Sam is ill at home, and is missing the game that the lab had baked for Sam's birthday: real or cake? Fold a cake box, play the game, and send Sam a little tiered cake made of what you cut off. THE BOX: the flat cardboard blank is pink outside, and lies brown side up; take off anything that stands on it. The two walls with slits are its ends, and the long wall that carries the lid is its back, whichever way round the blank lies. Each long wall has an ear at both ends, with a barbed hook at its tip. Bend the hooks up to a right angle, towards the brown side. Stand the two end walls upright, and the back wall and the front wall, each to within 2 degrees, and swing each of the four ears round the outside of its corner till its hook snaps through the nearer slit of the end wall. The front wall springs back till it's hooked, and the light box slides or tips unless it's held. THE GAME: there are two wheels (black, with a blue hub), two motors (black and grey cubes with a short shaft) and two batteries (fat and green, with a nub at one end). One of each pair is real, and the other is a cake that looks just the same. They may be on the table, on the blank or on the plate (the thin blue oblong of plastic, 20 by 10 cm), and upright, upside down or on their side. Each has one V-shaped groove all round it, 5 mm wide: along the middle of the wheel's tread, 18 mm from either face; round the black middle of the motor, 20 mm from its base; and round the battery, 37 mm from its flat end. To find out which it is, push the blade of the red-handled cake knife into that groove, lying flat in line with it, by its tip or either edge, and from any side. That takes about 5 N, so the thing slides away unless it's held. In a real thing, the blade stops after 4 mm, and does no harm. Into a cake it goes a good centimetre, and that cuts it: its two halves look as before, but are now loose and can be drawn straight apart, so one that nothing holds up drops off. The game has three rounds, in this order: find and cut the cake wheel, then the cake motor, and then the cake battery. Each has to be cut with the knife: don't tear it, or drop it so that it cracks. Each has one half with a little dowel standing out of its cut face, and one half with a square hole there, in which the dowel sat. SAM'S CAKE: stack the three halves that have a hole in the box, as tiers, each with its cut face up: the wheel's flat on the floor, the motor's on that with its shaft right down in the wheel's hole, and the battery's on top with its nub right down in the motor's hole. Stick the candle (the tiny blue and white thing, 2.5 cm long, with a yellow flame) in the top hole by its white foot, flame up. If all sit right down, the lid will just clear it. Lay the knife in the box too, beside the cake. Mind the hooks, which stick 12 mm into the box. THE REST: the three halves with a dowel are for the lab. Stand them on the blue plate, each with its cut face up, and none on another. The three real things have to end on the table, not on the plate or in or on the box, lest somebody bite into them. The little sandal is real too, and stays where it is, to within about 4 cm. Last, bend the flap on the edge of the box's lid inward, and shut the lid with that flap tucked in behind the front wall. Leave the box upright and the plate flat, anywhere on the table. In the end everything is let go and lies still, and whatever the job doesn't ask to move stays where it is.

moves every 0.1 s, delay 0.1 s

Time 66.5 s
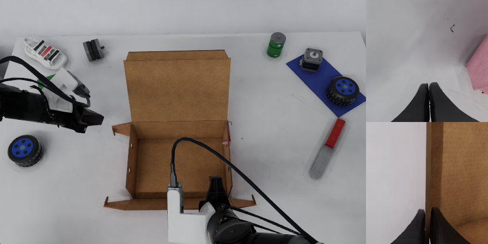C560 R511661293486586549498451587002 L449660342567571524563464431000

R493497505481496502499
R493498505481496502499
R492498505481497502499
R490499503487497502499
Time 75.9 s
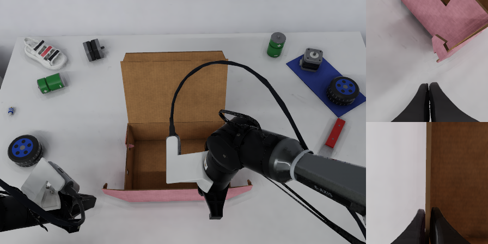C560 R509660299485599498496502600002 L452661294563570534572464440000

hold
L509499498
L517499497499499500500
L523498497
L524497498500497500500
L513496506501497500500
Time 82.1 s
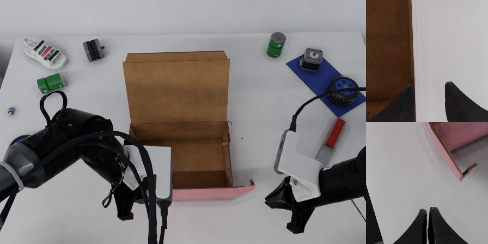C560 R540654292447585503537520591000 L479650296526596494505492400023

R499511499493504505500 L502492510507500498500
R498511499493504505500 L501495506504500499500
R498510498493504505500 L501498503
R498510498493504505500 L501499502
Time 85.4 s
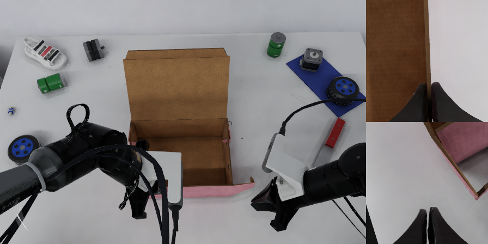C560 R533660293441581498540531586000 L484659300528596502504501400003

R501498525503503500500 L498504495
R502497526503502500500 L498504496
R499497524 L498504496
R496497522 L498504496
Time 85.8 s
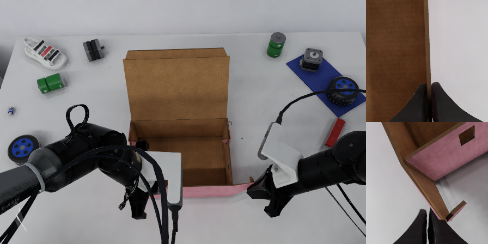C560 R532660299441581500542530586000 L484659300528596502504501400003

R491497520 L498504495
R487497518 L498504495
R482496514 L498504496
R480496512 L498504495
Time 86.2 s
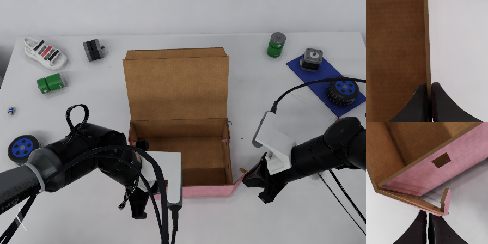C560 R530660305441581499542531585000 L484659300529596502504501400003

R485496509503501500500 L498504495
R488494506502501501500 L498504496
R488492503502501503500 L498504495
R487490501501501504500 L499504495
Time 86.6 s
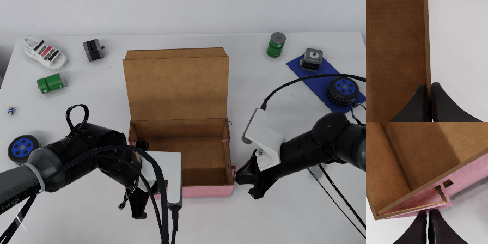C560 R526660306441581498541532585000 L484659300529596502504501400003

R486489500501501505500 L498504496
R485488499501501505500 L498504496
R484487498500500506500 L498504495
R482486496500500507500 L499504495
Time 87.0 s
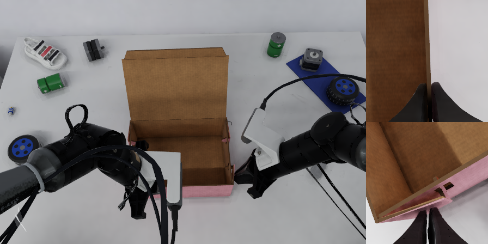C560 R526660306441580498542533585000 L483659300529596502504501400003

R480484495500500508500 L499504495
R481485495500499507500 L500504495
R483485495500499506500 L501504495
R483486495500498506500 L501504495
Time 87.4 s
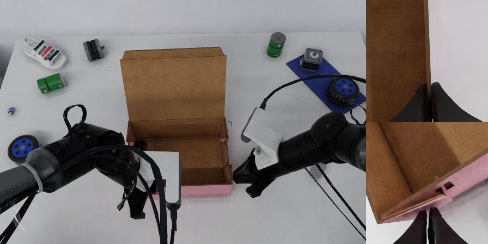C560 R525660306440580499543534584000 L483659300528596502505501400003

R483486495500498506500 L501504495
R483486495500498506500 L501504495
R483486495500498506500 L501504495
R483485495500498506500 L501504495
R483486495500498506500 L501504495
R481484494500498507500 L501504495
R479482493499498507500 L501504495
R478481492499499507500 L501504495
R476480491498499508500 L501504495
R479481492499498507500 L502504495
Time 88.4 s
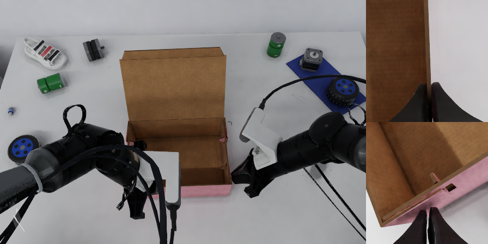C560 R524659306439579498543535583000 L483659300528596502505501400003

R480481493500498507500 L502504495
R479481493500498507500 L502504496
R479481493500497507500 L502504496
R480481493500497507500 L502504496
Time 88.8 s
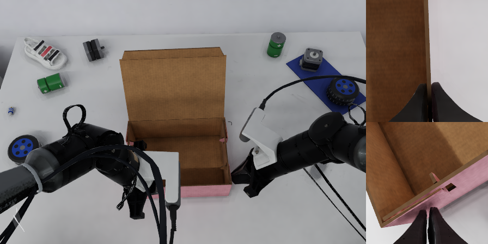C560 R524659306439579498544536583000 L483659300528596502505501400003

R480481493501497507500 L502504496
R480481493501497508500 L502504496
R480481493501497507500 L502504496
R490485495502497505500 L502504496
R499488498503497503500 L502504496
R507491500504497502500 L502504496
R515494503505497500500 L502504496
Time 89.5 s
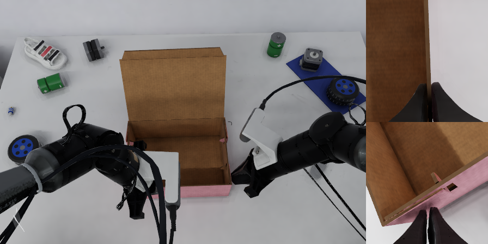C560 R524659306439579497543536583000 L483659300528596502505501400003

R522498506507498497500 L502504496498500500519
R527501508508499495500 L502504496498500500519
R528499510505507494500 L502503497498500500512
R529497512502514494500
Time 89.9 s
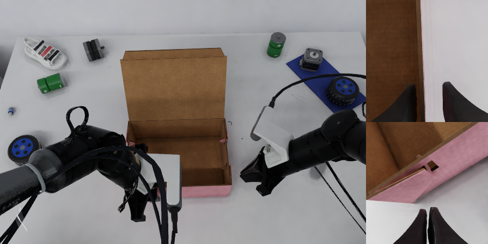C560 R531660307441580499543533584000 L483660298528596500505498400020

R529495515500521493514 L497488501
R530495517499524493505 L494477501
R530495518499525492500 L491468501
R530494519499526492500 L488463501
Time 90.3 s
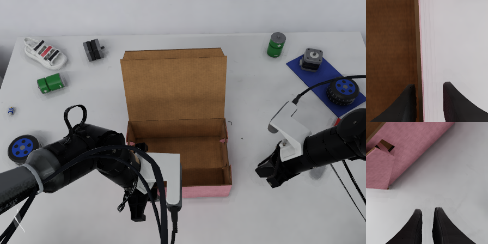C560 R539659311447584506561533572004 L483658298529596500505498400020

R531494520500526492510 L490474501
R532492522501526492510 L493485501
R532491525502526491511 L495493502
R532490526502526491506 L496495503
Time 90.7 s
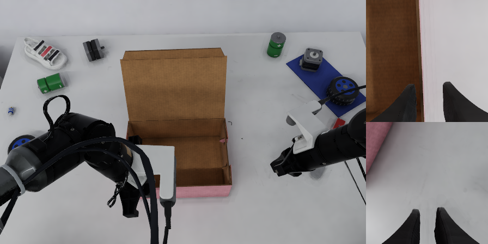C560 R548660314456589512580532550012 L481651298529596500504498400020

R532489526503526491508 L497495503
R533489527503525491506 L498496502
R533488527503525491508 L499497501
R534488528504525491506
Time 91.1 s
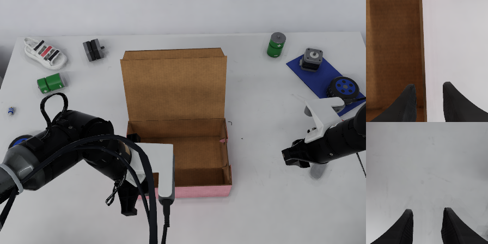C560 R557659318468594516593527524022 L481650299529596500505499400020

R533489527503525491508
R533491526503525490506
R533490526503524490509
R533490526503524490506
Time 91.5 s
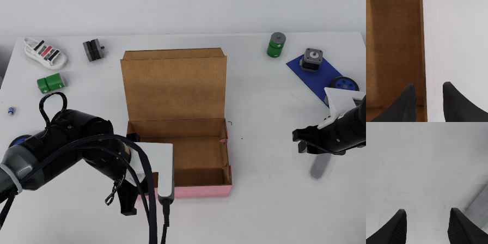C560 R566658323482597518598519496032 L481650299529596500505499400020

R533489526503524491506
R532489525503522491500
R525489521504515493500
R522489519505512493500
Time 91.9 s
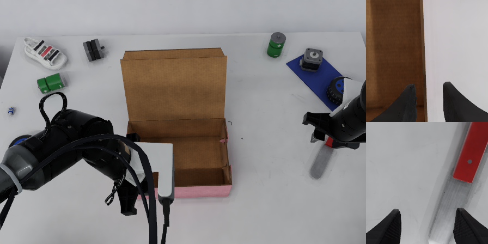C560 R574657327495599515595510469039 L481650299529596500505499400020

R520489519506510493500
R519489519506510493500
R517488518506508494500
R514488517507505494500
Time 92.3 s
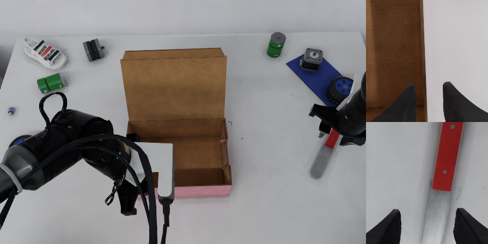C560 R579657329501599511590504456039 L481650299529596500505499400020

R514488516507504494500
R514488516507504494500
R515488517507505494500
R514488516507504495500
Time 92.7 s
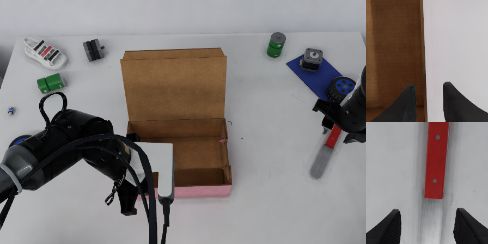C560 R581657331504599510586501449039 L481650299529596500505499400020

R512488515507502495500
R509488514508499496500
R508488513508498496500
R507488513508497496500
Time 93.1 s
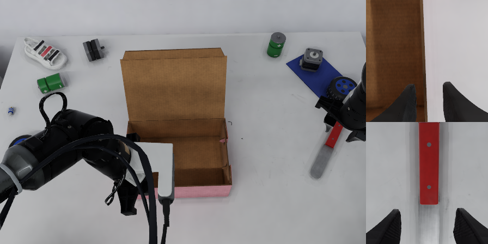C560 R583657332506599509584500445039 L481650299529596500505499400020

R507488513508497496500
R507488513508497496500
R505489510507498496500
R504490509507498497500
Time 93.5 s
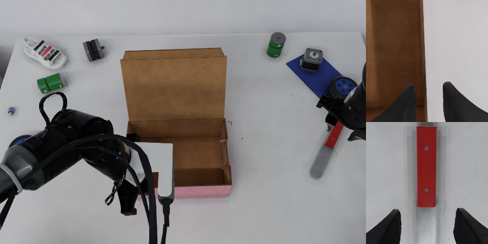C560 R584657332507599510584499446039 L481650299529596500505499400020

R502492507505499499500
R500496504503499500500
hold
hold
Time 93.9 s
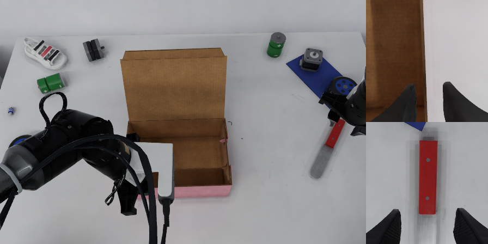C560 R584655334509599514585500447039 L481650299529596500505499400020

hold
hold
hold
R500512501
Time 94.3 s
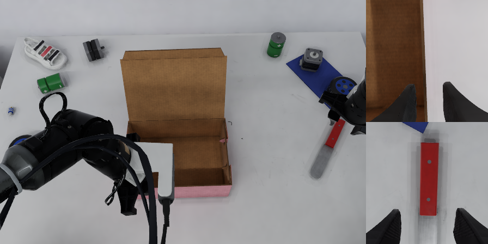C560 R584655334509598515585500447039 L481650299529596500505499400020

R501522502
R501529502
R501532500
R502528499
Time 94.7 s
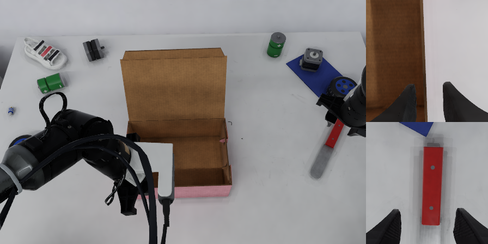C560 R584659336509598517585502448039 L481650299529596500505499400020

R502520499
R502517499
R502516499
R502516498
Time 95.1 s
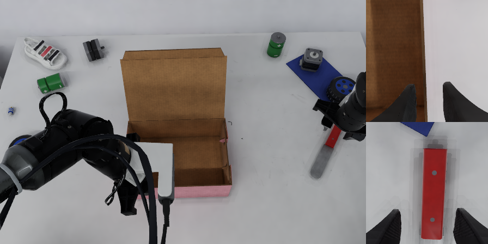C560 R585664336508598517586502448039 L481650299529596500505499400020

R502516497
R502515497
R502515497
R501514498
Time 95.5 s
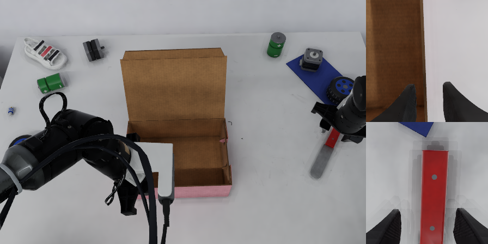C560 R585667337508598517586502448039 L481650299529596500505499400020

R501511497
R501509497
R501507496
R501507496
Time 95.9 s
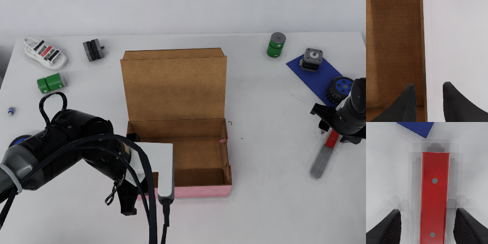C560 R585669337508598517585502448039 L481650299529596500505499400020

R501507496
R501506496
R501505497
R501503498
R500502499
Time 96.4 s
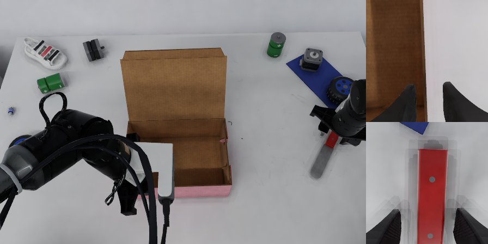C560 R585670336509598516585501448039 L481650299529596500505499400020

hold
hold
hold
hold
R500500500500500500461
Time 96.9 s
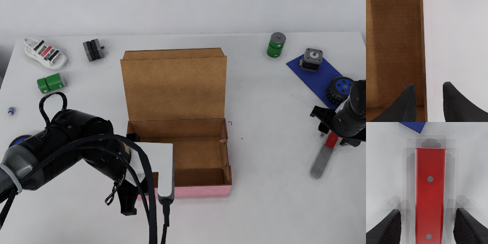C560 R585671336509598515585501447039 L481650299529596500505499400020

R500500500500500500461
R500500500500500500476
R500500500500500500482
R500500500500500500482
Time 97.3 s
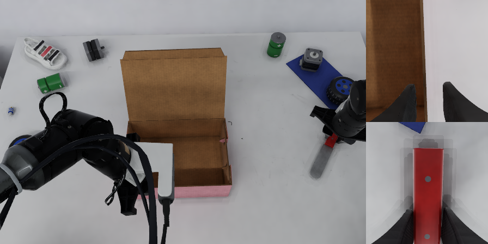C560 R585671336509598515585501447019 L481650299529596500505499400020

R500500500500500500482
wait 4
R500491500
R500483499
R500477499
R500470500
R496476495501492500490
R491484489501483500490
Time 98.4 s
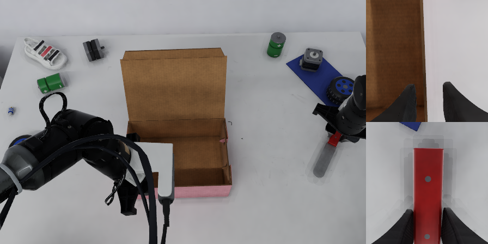C560 R586666335509599514585500448019 L481650299529596500505499400020

R487491484501477500490
R485495481500475500490
R484496483501474500490
R484496484502474500490
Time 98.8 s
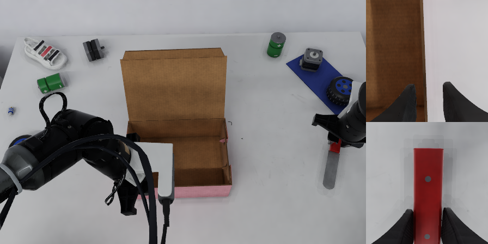C560 R583664329506599515595499468019 L481650299529596500505499400020

R483496484502474500490
R483496484502474500490
R483497484502474501490
R483498483501474501490
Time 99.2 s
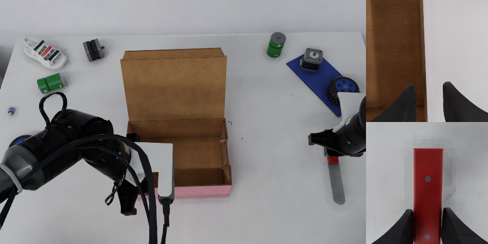C560 R579664322502599516600499497019 L481650299529596500505499400020

R483498483501474501490
R483498483501474501490
R483499483501474501490
R483499483501474501490
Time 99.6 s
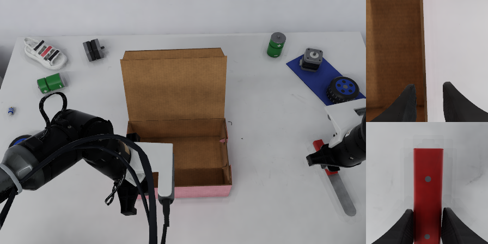C560 R575663316497599516597499526019 L481650299529596500505499400020

R483500482501474501490
R482500481500474501490
R482500481500474501490
R482500480499475501490
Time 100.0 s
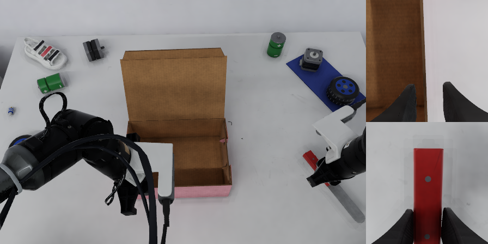C560 R572663310493598516585498552019 L481650299529596500505499400020

R482501478498475501490
R482502476497475501490
R482502476497474502490
R481502475497474502490
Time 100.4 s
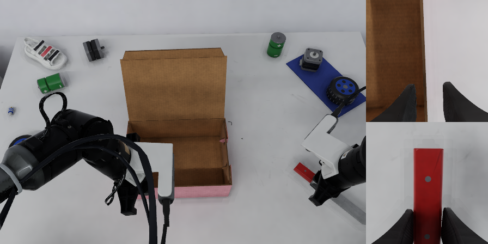C560 R568663305490598514567496574020 L481650299529596500505499400020

R481502475496474502490
R481503474496475502490
R481503474496475502490
R481503473496475502490
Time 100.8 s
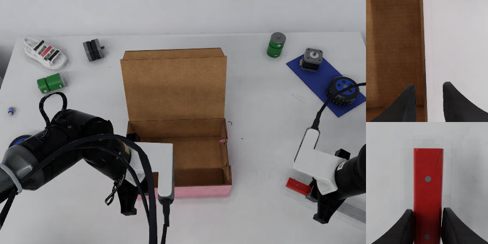C560 R564662299487598512543495590020 L481650299529596500505499400020

R486507480495483502490
R490512486495491502490
R493515491495497502490
R493517493495499502490
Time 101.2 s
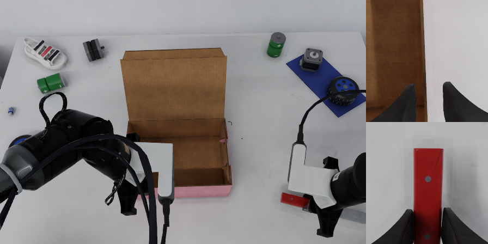C560 R561664294485599509525495597020 L481650299529596500505499400020

R494515495496500502490
R494512495496501502490
R494511495496501502490
R494512494495500502490
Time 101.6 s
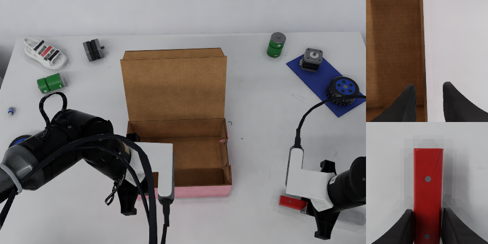C560 R561667294485599509525495597020 L481650299529596500505499400020

R494512494495500502490
R494512494495500502490
R495512494495501502490
R495510494495501502490
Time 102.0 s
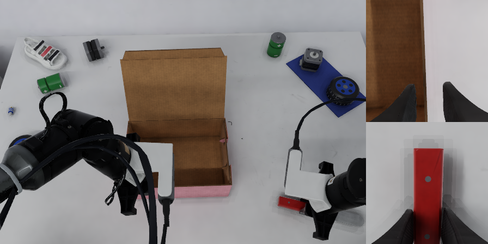C560 R561669294485599508525495597020 L481650299529596500505499400020

R495508494496500502490
R495506494496500502490
R495506494495500502490
R495506494495501502490
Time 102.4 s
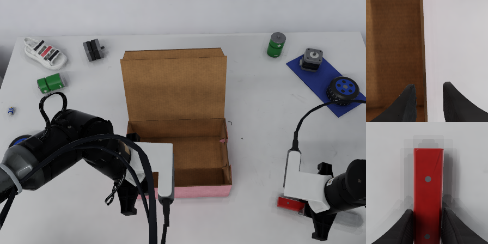C560 R561670294485598509524495597020 L481650299529596500505499400020

R495505494495501502490
R496504495496500502490
R497502496
R498501498
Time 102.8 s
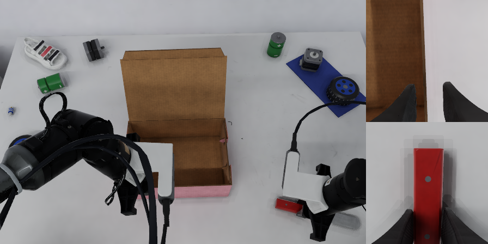C560 R560671293484598506525498597020 L481650299529596500505499400020

R499501498
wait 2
R500499499 L498490496503499496500
R500498499 L496480492505497492500
R501498500 L496470487508497487500
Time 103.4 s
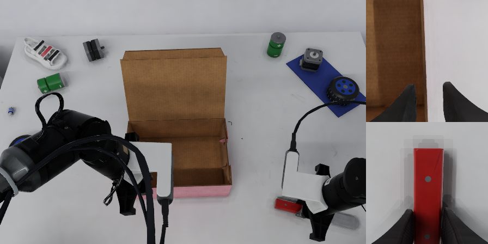C560 R560671293483598506525499597020 L480647298530595503505501400020

R501497500 L497466483509498485500
R501497501 L500475487507499488500
R501497502501501500515 L504474488509501487500
R501497503501501500515 L507470488510502486500
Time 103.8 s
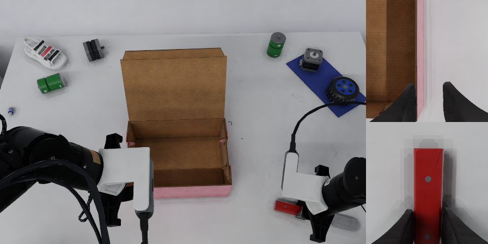C560 R560671292483598504525500597020 L479636294543589513508510401020

R501497503501501500512 L507475492509501488500
R501497503 L513474493509502487505
R501498502 L518471493509504486505
R501498501 L519473495508504487500
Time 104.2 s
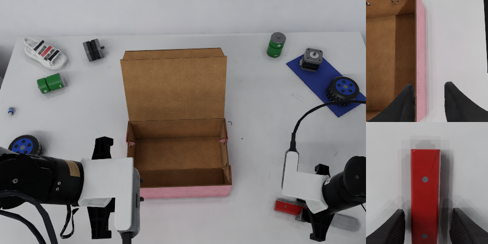C560 R560670293483598504525500597033 L480627289555581520507520402023

L527475496506507488500
L536475497504509488500
L542473498504510488500
R501492500 L547480501501510489505
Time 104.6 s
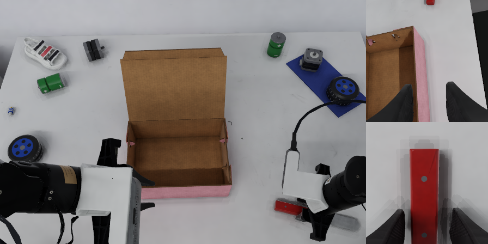C560 R560670293483598505526500597033 L487619285565574518499525403024

R502485499 L550488504499509491505
R503480499 L552492505497509492500
R503479498 L553497506496508493500
R503479498 L553501507495507493500
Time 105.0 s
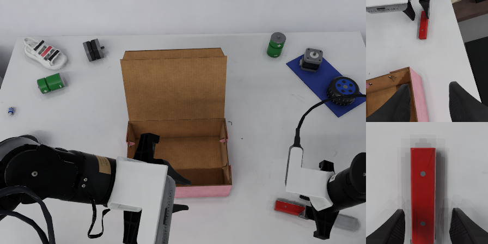C560 R560665293483598505525499597033 L501616285571570508487524404029

R502479498 L552505507495506494500
R506485506500502501500 L550509508494504494505
R509492515501505501500 L549511507494504495505
R512497521502506502500 L548512507494503495500
